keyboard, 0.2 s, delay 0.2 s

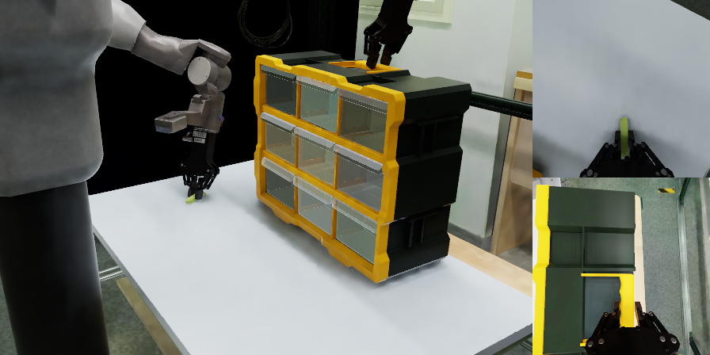R 200 159 956, -14 92 36, 86 -7 51, 23. L -154 465 1065, -17 94 -30, -87 0 49, 11. Camera 478, 0 37 93, 100 0 0

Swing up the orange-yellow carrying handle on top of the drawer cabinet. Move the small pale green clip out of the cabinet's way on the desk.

R> a1 r1 x23 L> a1 x11
